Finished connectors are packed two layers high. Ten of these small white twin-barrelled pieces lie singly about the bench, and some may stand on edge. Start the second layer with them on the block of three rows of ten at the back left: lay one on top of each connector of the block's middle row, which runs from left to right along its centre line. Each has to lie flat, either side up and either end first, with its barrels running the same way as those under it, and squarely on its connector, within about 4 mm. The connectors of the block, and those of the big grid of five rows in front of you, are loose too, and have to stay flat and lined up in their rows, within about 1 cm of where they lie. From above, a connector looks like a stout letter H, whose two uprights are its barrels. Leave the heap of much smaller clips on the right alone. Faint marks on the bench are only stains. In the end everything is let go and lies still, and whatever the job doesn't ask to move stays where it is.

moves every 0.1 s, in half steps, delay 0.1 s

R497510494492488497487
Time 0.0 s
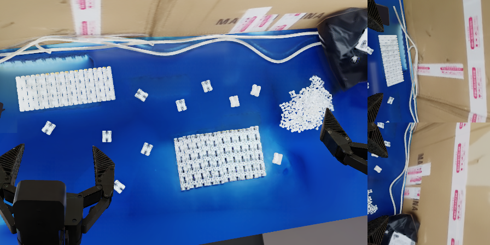C577 R596665287477557579596499529095e629594159 L484671268501560580600502498095e489595139

R494520485483474494487
R494524485483468492477e587502547
R494530485485468490482e586502553
R493542479483468488477
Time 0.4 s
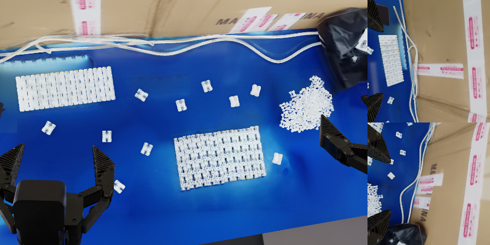C577 R594671282467567566590500544077e638595164 L484671268501560580600502498095e489595139

R491544477483468488483
R487546474485468488477
R489548472486468486483
R490550470484468486489
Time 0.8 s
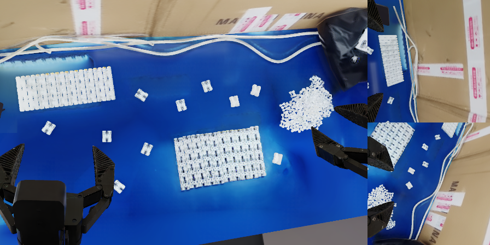C577 R592680276460577549578500563052e650596175 L484671268501560580600502498095e489595139

R489550474486468484500
R489550474488468482500
R487550474488468484500
R489550474488468482500
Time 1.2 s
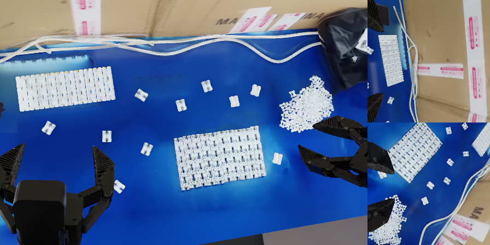C577 R590691269460586531562500579045e657598188 L484671268501560580600502498095e489595139

R493548479490468483500
R493528491495480489500
R497524496497484490500
R495528489495482489500
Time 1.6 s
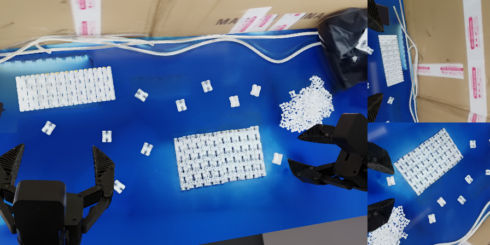C577 R588699265465592518547500588045e660602200 L484671268501560580600502498095e489595139

R495526489495482489500
R499518496499488492500
R498516498499488494500
R501516496497488494500
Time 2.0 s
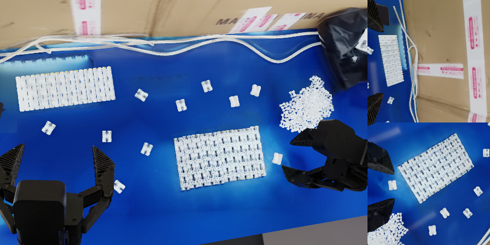C577 R587704262469594512537500593045e660604207 L484671268501560580600502498095e489595139

R502514500499490492500
R502514500499490492500
R498514498497490494500
R500514500499490494500
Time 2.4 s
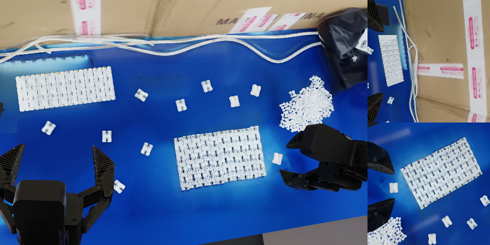C577 R587707261473596508530500595045e659605211 L484671268501560580600502498095e489595139

R502508502501494496500
hold
R504500502
hold
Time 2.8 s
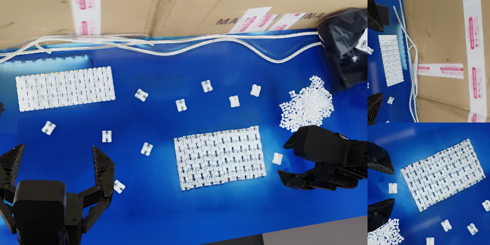C577 R587708261475596507527500596045e658606214 L484671268501560580600502498095e489595139

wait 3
R502506500500500500495
R502512502500500500495
R500512502
R498512502
R496512503
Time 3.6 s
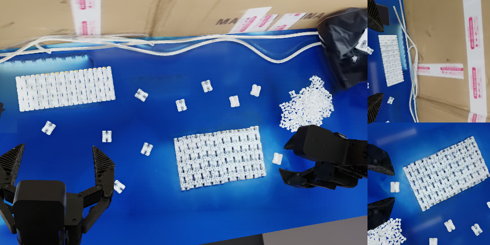C577 R588710261475597507527500596041e658607214 L484671268501560580600502498095e489595139

R498512504
R496512503
R496512501
R496510501
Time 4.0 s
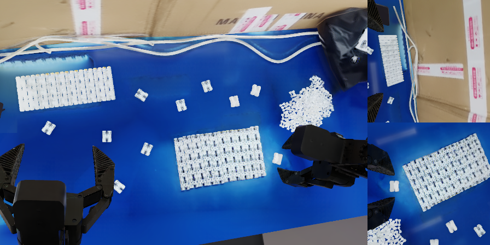C577 R588713261475597507527500596041e657607214 L484671268501560580600502498095e489595139

R496508501
R496508501
R496508501
R496506501
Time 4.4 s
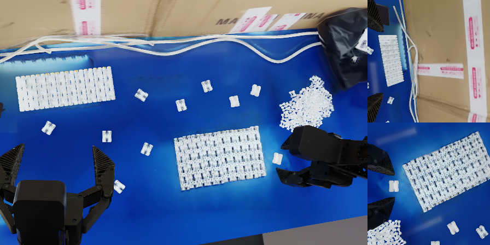C577 R589715261475597507527500596041e657608214 L484671268501560580600502498095e489595139

R494504501
R494502501
R494502501
R494502501
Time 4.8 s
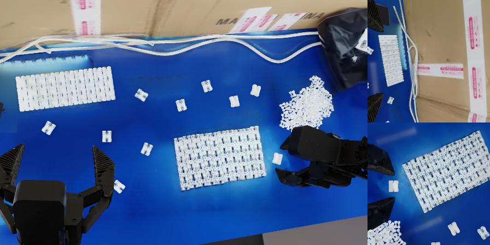C577 R589716261475597507527500596041e656608214 L484671268501560580600502498095e489595139

R494504501
R494504501
R496502501
R496502501
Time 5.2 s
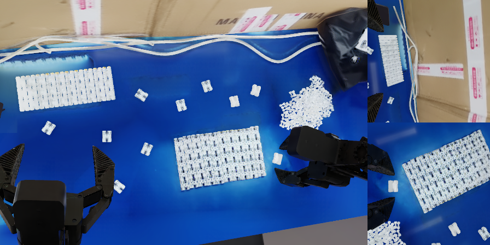C577 R588716261475597507527500596041e656608214 L484671268501560580600502498095e489595139

R496504501
R500500500
R500500500
hold
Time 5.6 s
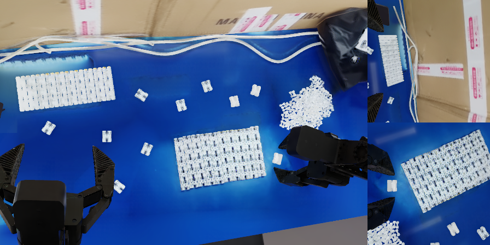C577 R588717262475597507527500596041e656608214 L484671268501560580600502498095e489595139

hold
R498494500
R496490498
R494490499
R496496498
hold
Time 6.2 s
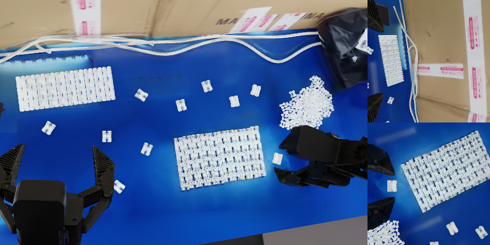C577 R588715262475597507527500596041e656608214 L484671268501560580600502498095e489595139

hold
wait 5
R500500502500502500472
R500500502500502500472
R498500500500500500479
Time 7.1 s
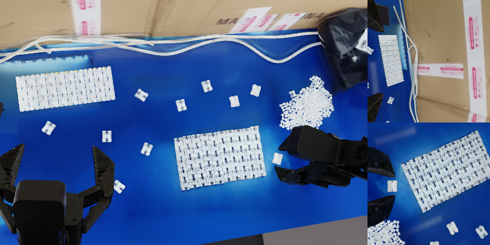C577 R588715262475597507527500596028e656608214 L484671268501560580600502498095e489595139

R496500498500500500491
R498500498500500500494
R498500500500500500494
R498500500500500500494
R500500500500500500504
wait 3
R500482500
R500464500
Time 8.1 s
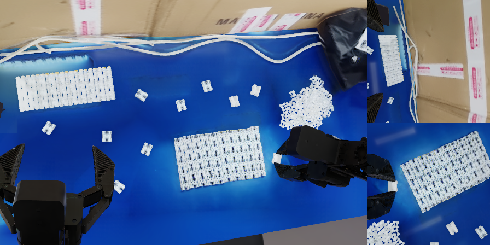C577 R588715261475597507528500596019e656608214 L484671268501560580600502498095e489595139

R483452508
R466448512
R441456523
R428468527502496502500
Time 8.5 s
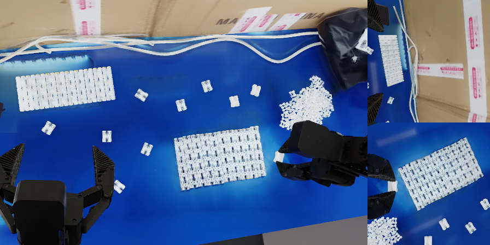C577 R584706262476597507528500596019e655609216 L484671268501560580600502498095e489595139

R426476527
R425482531
R424486531
R428488529
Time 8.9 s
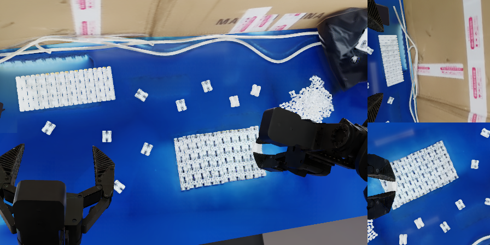C577 R570702266476597506526500596019e646616224 L484671268501560580600502498095e489595139

R428492529
R426496527502498502500
R426496527
R428500527500498500500
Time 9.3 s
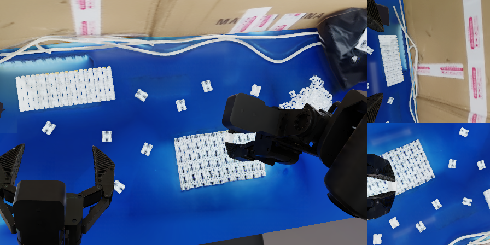C577 R557701271475597506526500597019e634621231 L484671268501560580600502498095e489595139

R428502527
R428504527
R428508525502498502500
R428514523
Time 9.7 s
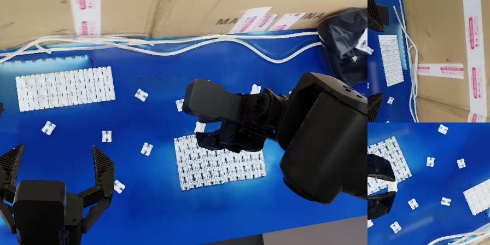C577 R543702275475597506525500597019e621624237 L484671268501560580600502498095e489595139

R431514521
R443522517500498500500
R458526513
R473528509
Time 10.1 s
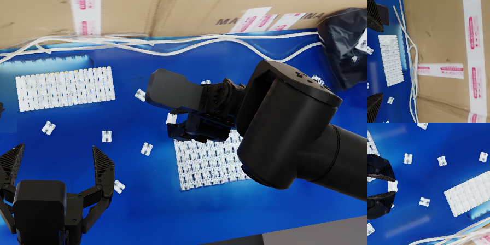C577 R531707279475597507524499597019e610625240 L484671268501560580600502498095e489595139

R477522507
R481516506
R485512506
R489510505498498500500
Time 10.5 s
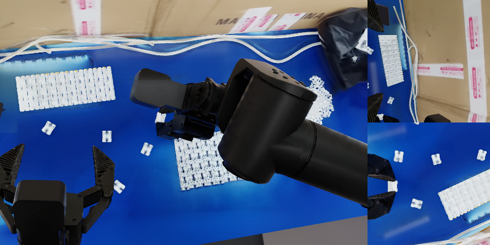C577 R527711280475597506523500597019e605625241 L484671268501560580600502498095e489595139

R496510503
R498512504
R498516500
R498516500
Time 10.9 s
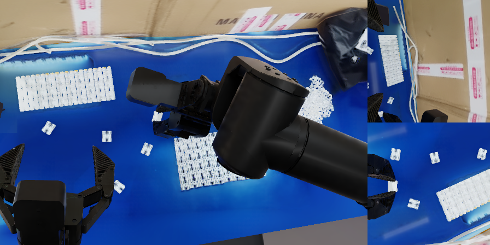C577 R526713281475597506522500597019e604625242 L484671268501560580600502498095e489595139

R500510498
R500504498
hold
hold
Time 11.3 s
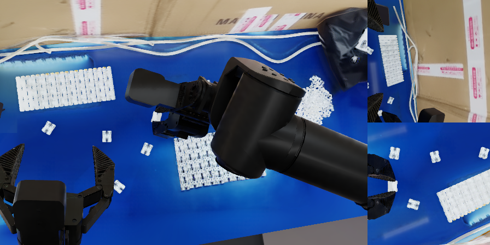C577 R526715281475597506522500597019e603625241 L484671268501560580600502498095e489595139

R500502498500502502514
R500502498500502502510
R500500498500500500506
hold
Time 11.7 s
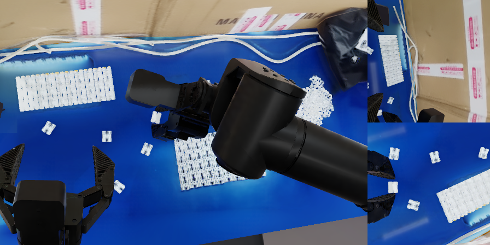C577 R525715281475597506523500597027e603625241 L484671268501560580600502498095e489595139

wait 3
R502484500
R502468500
R518454504502502502517 Le458494501
R537448507502504502517 Le445492501
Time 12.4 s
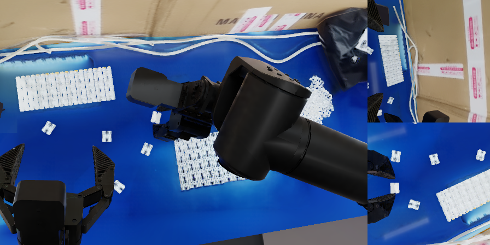C577 R526710280475597506523500597029e605625241 L483671269500560580600502498095e489595139

R536466505500504500513 L504502499
R544476504500502502505 L506506499496510499487
R558474503500502502500 L508508501492518501487e421498516
R576474506502506500500 L503504506492522503489e408498523
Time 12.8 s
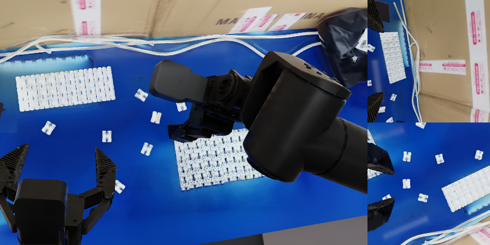C577 R534702281473596507525500597043e613624242 L485672268505562578600501493091e482595139

R548484500 L503498508496516501494
R549488498 L505500509496516501486
R561484500498502502500 L513508510494522503488
R576480506500504500500 L512508514494524503490
